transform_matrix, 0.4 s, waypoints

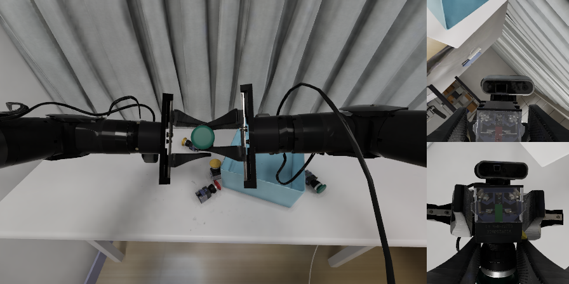R 308 2 300, 16 97 -19, -71 -2 -70, 28. L 335 9 273, 17 -96 -20, 73 -1 68, 49. Camera 88 -8 486, 75 0 -66, -1 -100 0
right matrix: 0.683 -0.712 0.162 0.308 -0.252 -0.021 0.967 0.002 -0.686 -0.702 -0.194 0.300; gripper: 0.028
left matrix: 0.658 0.734 0.170 0.335 0.265 -0.014 -0.964 0.009 -0.705 0.679 -0.204 0.273; gripper: 0.049

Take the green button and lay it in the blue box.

right matrix: 0.681 -0.713 0.168 0.307 -0.261 -0.022 0.965 -0.001 -0.684 -0.701 -0.200 0.301; gripper: 0.000
left matrix: 0.669 0.722 0.179 0.334 0.280 -0.021 -0.960 0.013 -0.689 0.692 -0.216 0.274; gripper: 0.066
